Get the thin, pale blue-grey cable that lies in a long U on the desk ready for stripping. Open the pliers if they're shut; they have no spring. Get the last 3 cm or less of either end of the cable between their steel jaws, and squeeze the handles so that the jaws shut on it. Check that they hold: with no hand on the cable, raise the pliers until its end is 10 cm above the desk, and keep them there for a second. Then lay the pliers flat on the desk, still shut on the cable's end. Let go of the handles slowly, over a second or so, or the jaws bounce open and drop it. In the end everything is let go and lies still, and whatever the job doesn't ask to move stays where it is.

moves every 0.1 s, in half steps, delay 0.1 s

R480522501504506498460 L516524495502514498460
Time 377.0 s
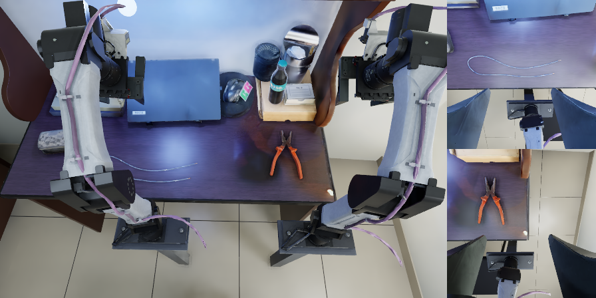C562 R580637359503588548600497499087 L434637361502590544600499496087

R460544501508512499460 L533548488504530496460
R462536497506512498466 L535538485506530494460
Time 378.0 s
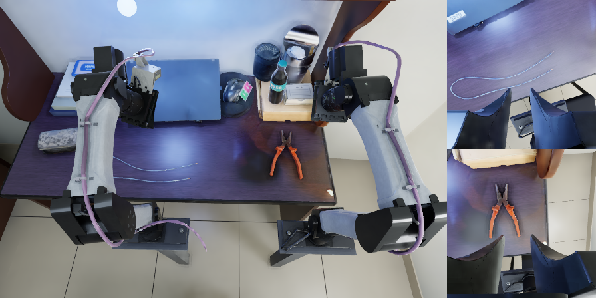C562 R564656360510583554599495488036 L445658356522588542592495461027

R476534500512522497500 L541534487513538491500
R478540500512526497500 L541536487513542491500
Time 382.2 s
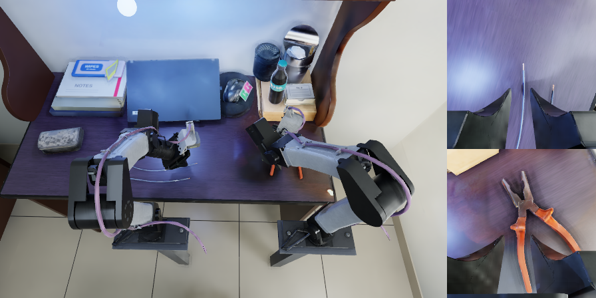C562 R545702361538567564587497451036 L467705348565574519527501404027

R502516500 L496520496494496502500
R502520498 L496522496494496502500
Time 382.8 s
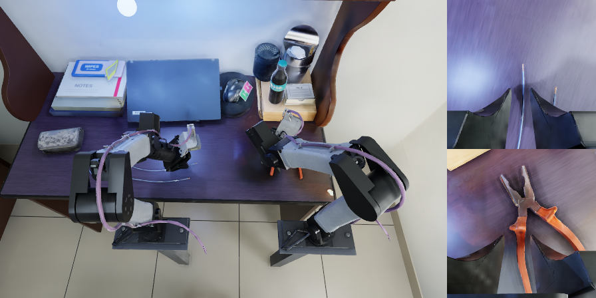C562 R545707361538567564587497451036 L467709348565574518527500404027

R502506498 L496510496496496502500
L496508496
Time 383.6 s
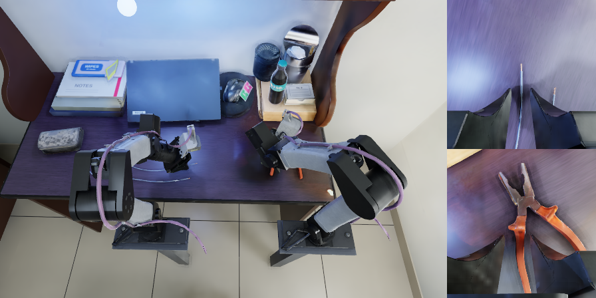C562 R545708361538567564587497451036 L467710347565574518528499404027

L498504500
hold
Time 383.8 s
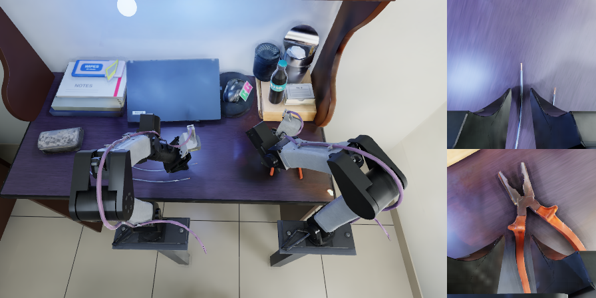C562 R545708361538567563587497451036 L467710347564575518528499404027

L498504500
L498508500
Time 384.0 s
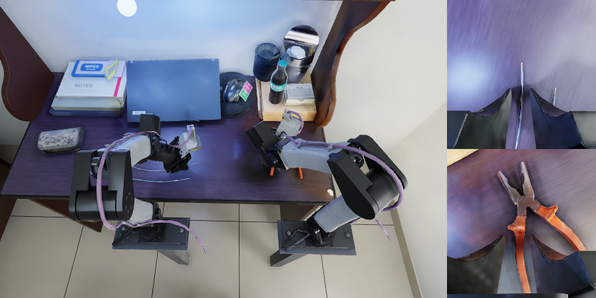C562 R545708361538568563587497451036 L467710347564575518529499404027

L498508498
L498508496
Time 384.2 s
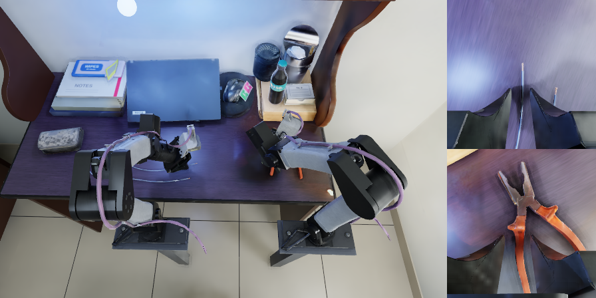C562 R545708361538568563587496451036 L467710348564574518529499404027

L498508496
L498508496
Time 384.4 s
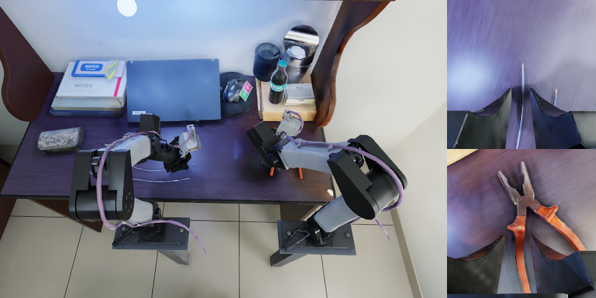C562 R545708361538568563587496451036 L467710348564574519529499404027

L498508496
L498508496
L498508496
L498508496
R504500500500500500464 L498504496498502502473
R506500502500502500464 L498502496498502502473
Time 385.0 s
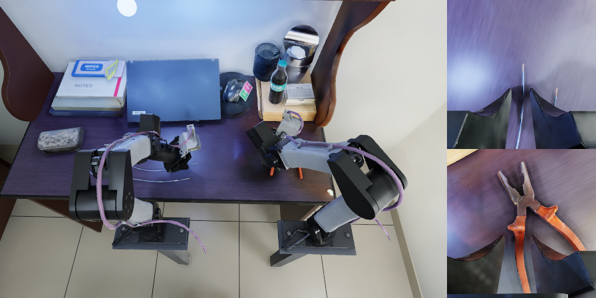C562 R545708361538568563587496451036 L467710348564574519529499404027

R504498502500502500485 L496502496498500502489
R502498502502502502487 L496502498
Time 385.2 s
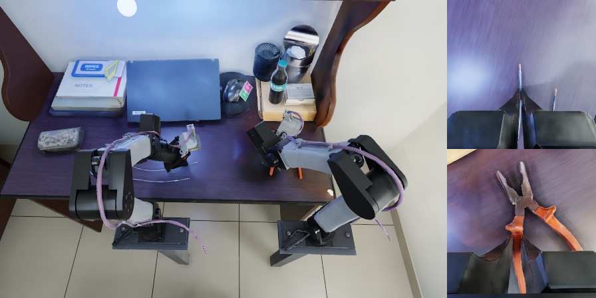C562 R546708361539568563587496451013 L467710348565574518529498404001

R502498504502502502487 L496502498
R502498502502502502487 L496500498
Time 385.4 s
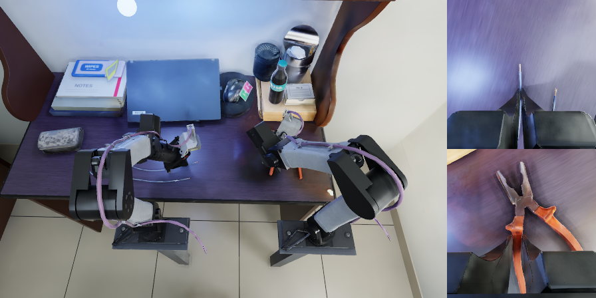C562 R546708361538568563587496451013 L467710348565574518529498404001

R502492502 L496492496
R502486502 L496482498
R502480504 L505480508502512502499
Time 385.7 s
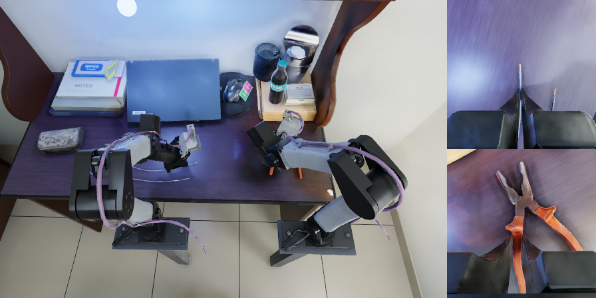C562 R546708361538568563587496451013 L467710347565574517529497404001

R502474504 L512480523506522502499
R500470506 L517480535510528501499
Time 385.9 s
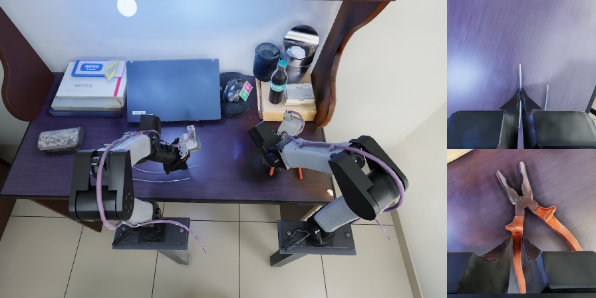C562 R546708360538569562587496451013 L467710345564575513527493404001

R497470510 L515480535514522499499
R495466516508502501490 L516480533514520497499
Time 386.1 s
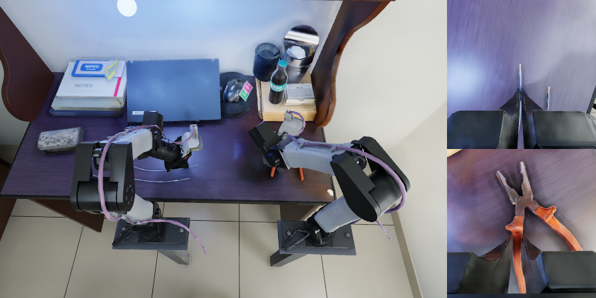C562 R547708359538570560587494451013 L468710346564576509521493403001

R495464518508502501490 L518480529512520497499
R493460520510502501490 L522478534510524497499
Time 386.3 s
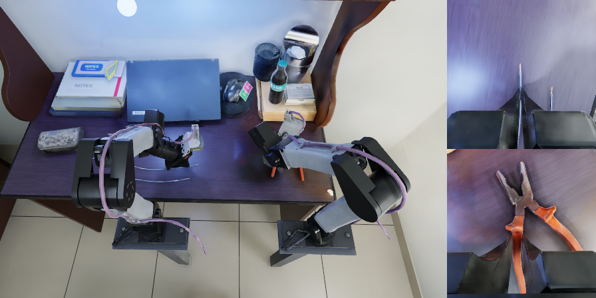C562 R547708358539570560587493452013 L469710347564576507517494402001

R492458523512502503490 L524478534510524495499
R490456525514502503490 L522480534512522495499
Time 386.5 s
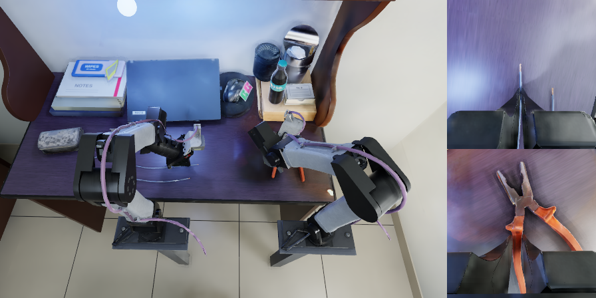C562 R548708358539571559587492452013 L470710347564576502512493401001

R490456527516502503490 L518480529513516493499
R488456529516502503490 L514480525513510493499
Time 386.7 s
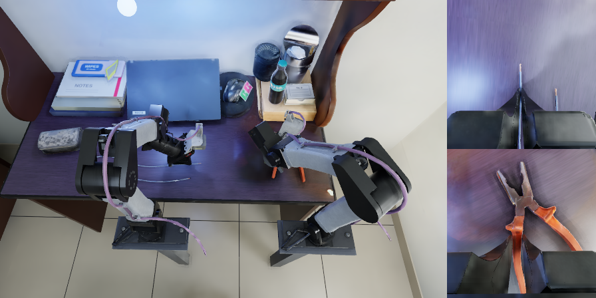C562 R548708358539571558587492452013 L470710348564577500507494400001

R488458529516502503490 L512478523511506493499
R488458529516502503490 L512478521509504493499
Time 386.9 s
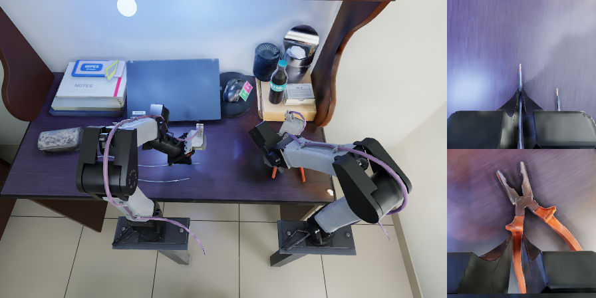C562 R548708358539571558587492452013 L470710348564577500506495400001

R488458529516502503490 L512478521509504493499
R488458529516502503490 L512478521509504493499
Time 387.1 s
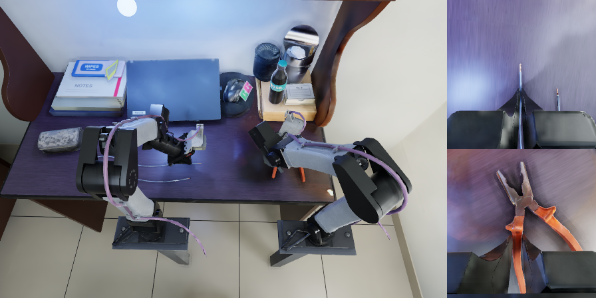C562 R547707358539571559587492452013 L470710349564577500505495400001

R492464523514502501490 L511482517506504494499
R499478514508502499490 L509488509504502496499
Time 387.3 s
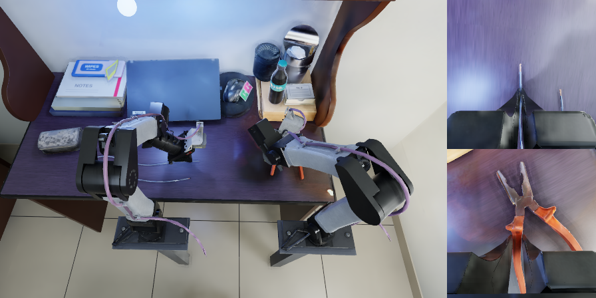C562 R546704360537570561587496451013 L471708350565576501504497400001

R504490506 L506494504
R502496502
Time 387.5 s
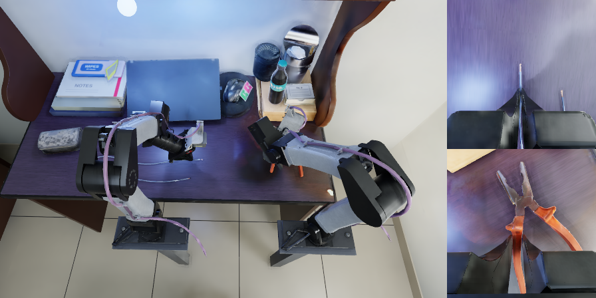C562 R546703361538569562587497451013 L472708351566575501504498400001

hold
hold
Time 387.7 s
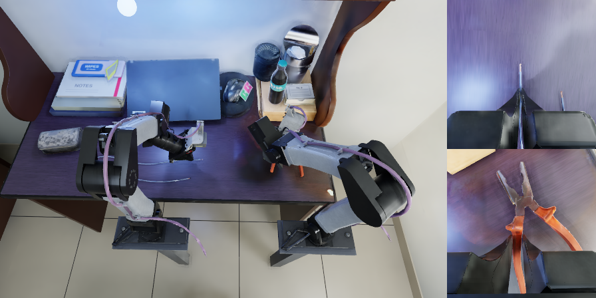C562 R546702361538568562587496451013 L472707351566575501503498400001

hold
hold
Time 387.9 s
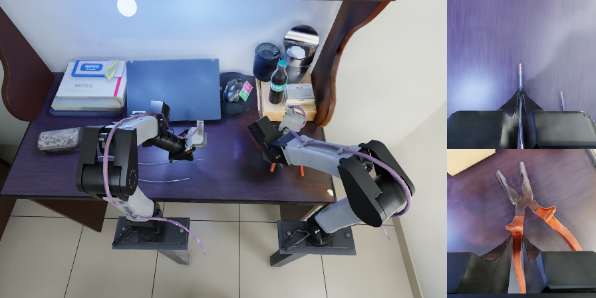C562 R546702361539568562587496450013 L472707351566575501503498400001

hold
R488502495500482500490
R477502492500466500490
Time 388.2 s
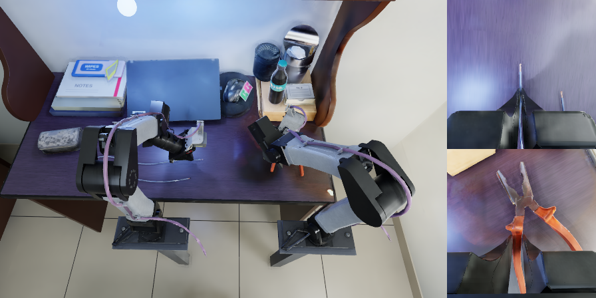C562 R546702362538568563587497451013 L472707351566575501503498400001

R469506484498452500490
R466518467490442493490
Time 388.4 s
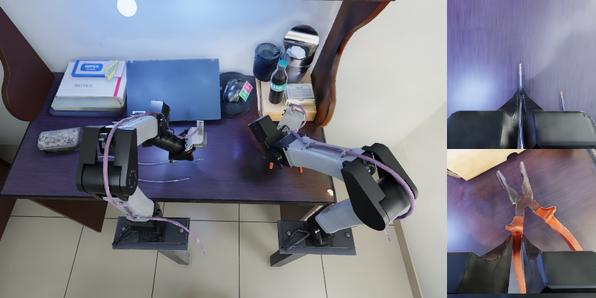C562 R544700364533565568590501456013 L472707351566575501503498400001

R463526463486438493490
R459526463486436493490
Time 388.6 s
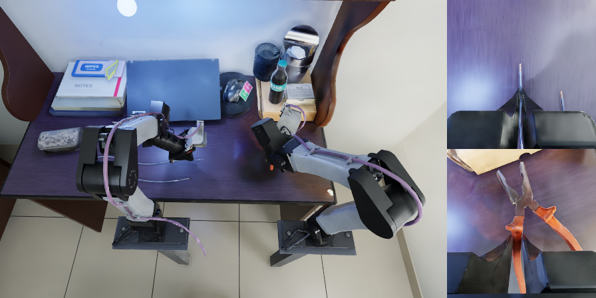C562 R542699363525564572594500467013 L472707351566575501503498400001

R456526465488434493490
R455526465488432495490
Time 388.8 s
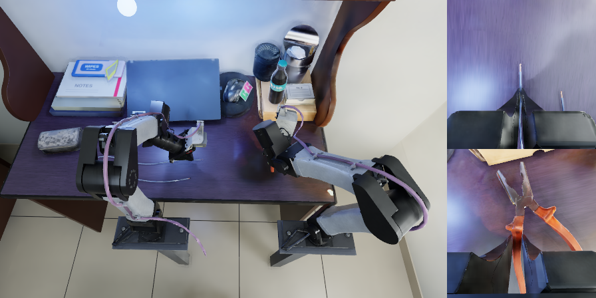C562 R539699362516564575598499479013 L472707351566575501503498400001

R453526462488430495490
R451524462488430495490
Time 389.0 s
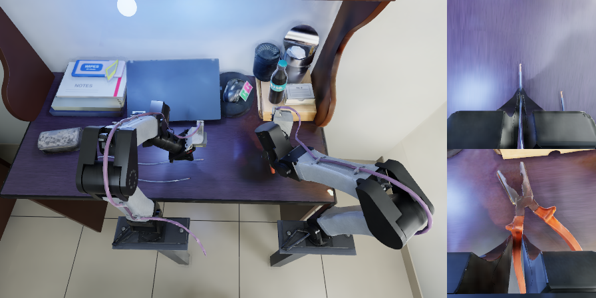C562 R536699361507565576600498493013 L472707351566575501504498400001

R449522464490430497490
R449522464492430499490
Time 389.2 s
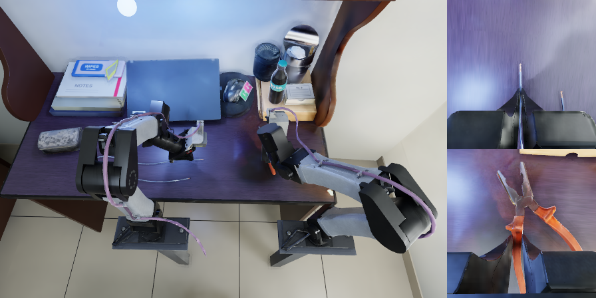C562 R533700359497565576600496508013 L472707351566575501504498400001

R449522464492430499490
R449522462492428499490
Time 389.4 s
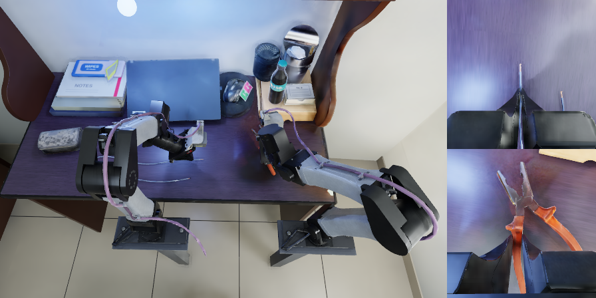C562 R529700358486566574597496522013 L472707351566575501504498400001

R451520464492430501490
R449518464494430502490
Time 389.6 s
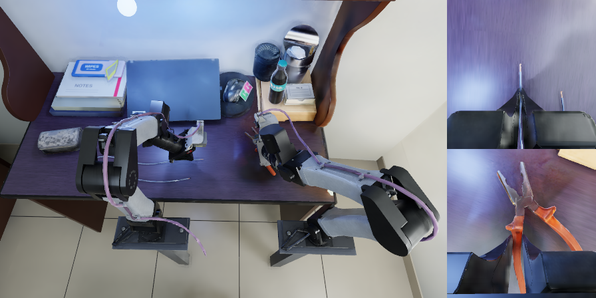C562 R526700356477567571593495536013 L472707351566575501504498400001

R447516462494428504490
R447516462494428504490
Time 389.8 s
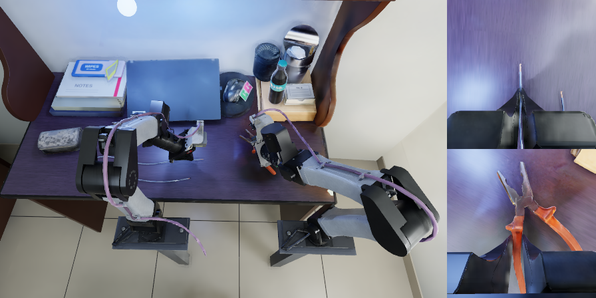C562 R523701355468567567587494548013 L472707351566575501504498400001

R445518462494428506490
R443518464494426506490
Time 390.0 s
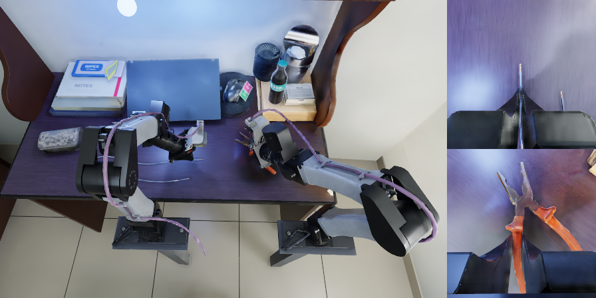C562 R521701353460568561580493560013 L472707351566575501504498400001

R438516465495426508490
R434508469497426510490
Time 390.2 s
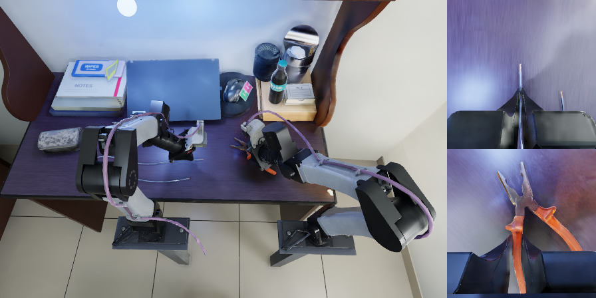C562 R519704351453570554571493571013 L472707351566575501504498400001

R434506473497426512490
R434506473497426514490
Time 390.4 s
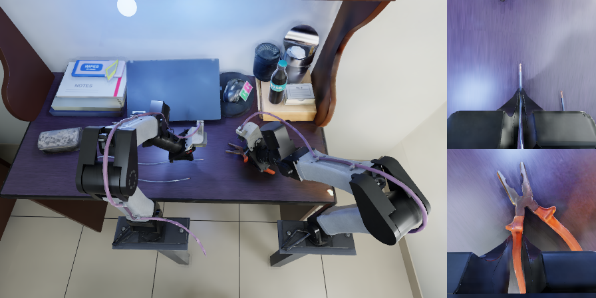C562 R516705350446571546560494580013 L472707351566575501504498400001

R448510474497442514490
R462512473497458514490
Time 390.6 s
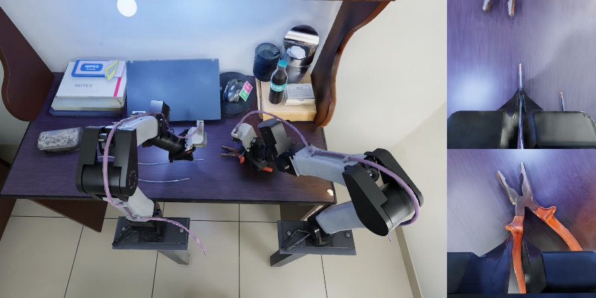C562 R513706349441571538548494587013 L472707351566575501504498400001

R472508478497472514490
R475508480497478514490
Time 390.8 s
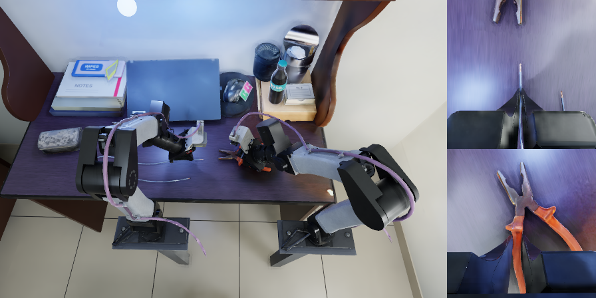C562 R511707348438571534542493590013 L472707351566575501504498400001

R480508478493482514514
R482508477491484511514
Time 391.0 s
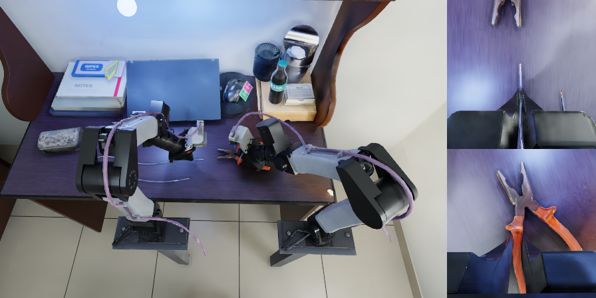C562 R511707349437570534541492591014 L472707351566575501504498400001

R484508475491484511524
R486510471489486509513
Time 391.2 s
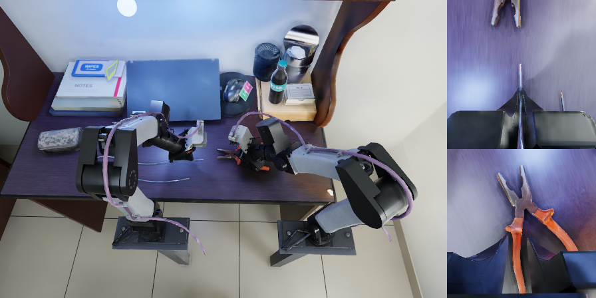C562 R510707349437569534540491591029 L472707351566575501504498400001

R484500479489486509507
R481488485489486509500
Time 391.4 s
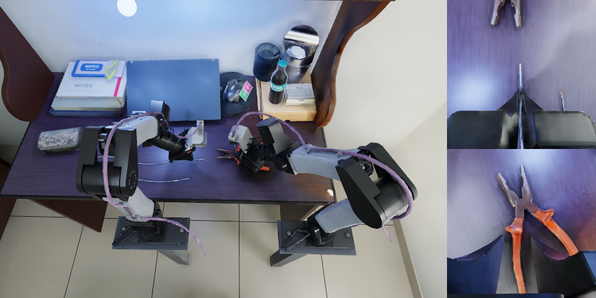C562 R510707349436569534540491591038 L472707351566575501504498400001

R483474487489488509500
R485466485489488509500
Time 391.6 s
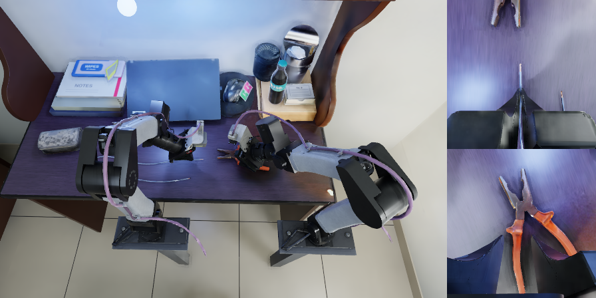C562 R510705350436569533539492592038 L472707351566575501504498400001

R487460481491474509540
R485452481495458512540
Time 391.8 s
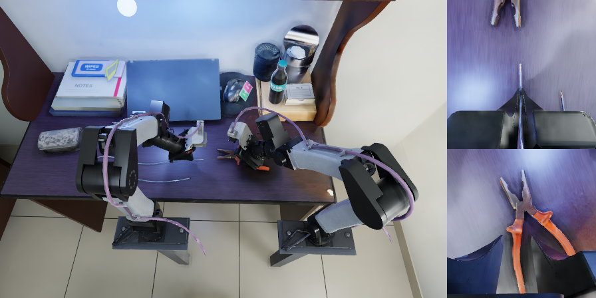C562 R510703350437571531538494592047 L472707351566575501504498400001

R483452491497446512531
R478454498499440514510
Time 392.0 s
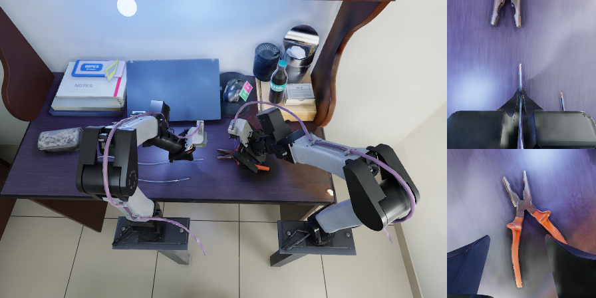C562 R511700350436572525532496595079 L472707351566575501504498400001

R473476508499436516505
R474504504497436516500
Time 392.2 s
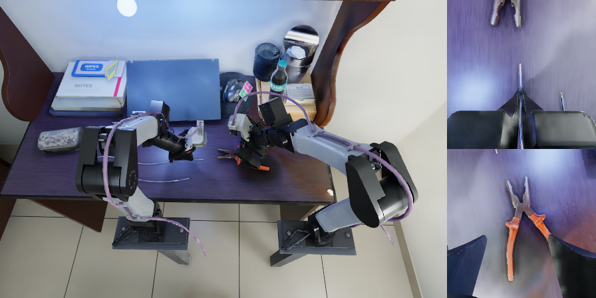C562 R511695352433572517521496598086 L472707351566575501504498400001

R474514494497450516500
R477516486497464518500
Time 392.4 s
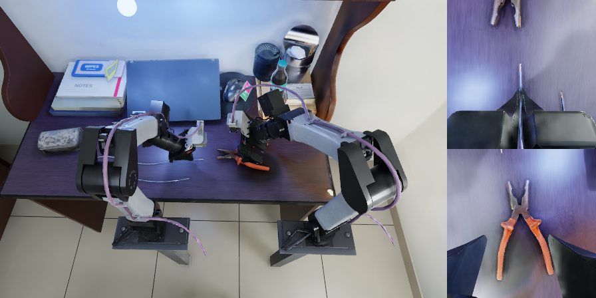C562 R510696353432573510511496599086 L472707351566575501504498400001

R479514480495478516500
R484520477491486513500
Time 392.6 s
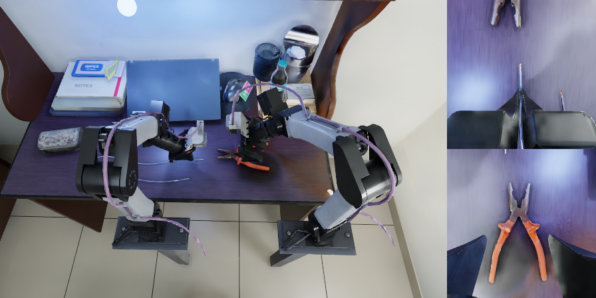C562 R509697354431572505501494600086 L472707351566575501504498400001

R486522477489490513500
R486526473487490513500
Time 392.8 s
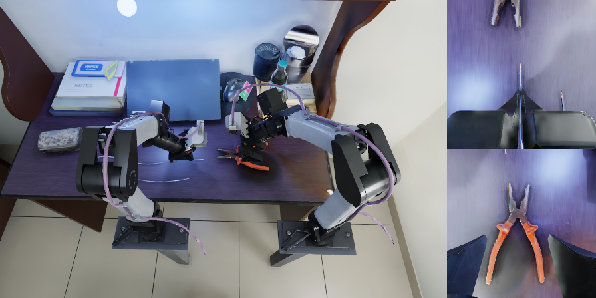C562 R509697355430571505499492600086 L472707351566575501504498400001

R488534467485492511500
R491536465483492509500
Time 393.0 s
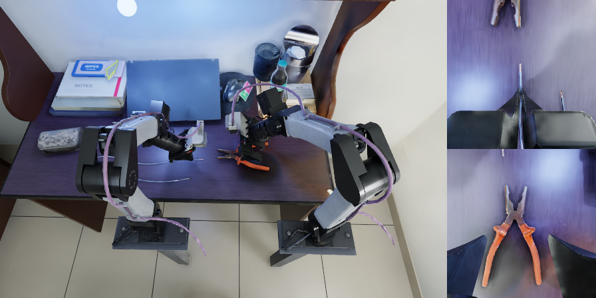C562 R508697356429570506499490600086 L472707351566575501504498400001

R495534460481492509500
R495530460481492509500
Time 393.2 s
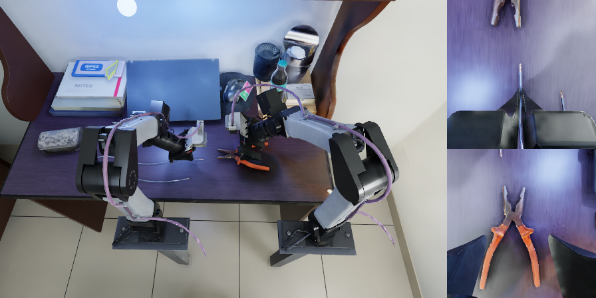C562 R508698356429570506499490599086 L472707351566575501504498400001

R495526460481492509500
R493524461481492509500
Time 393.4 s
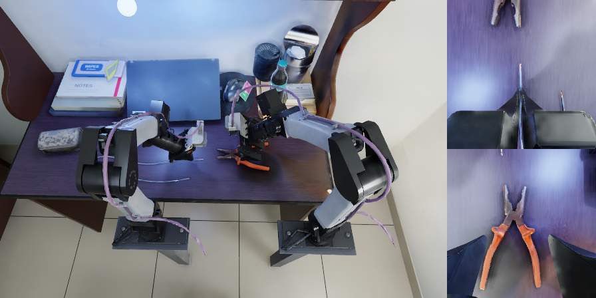C562 R508698356429570506498490599086 L472707351566575501504498400001

R493524461481492509500
R495518466485494509500
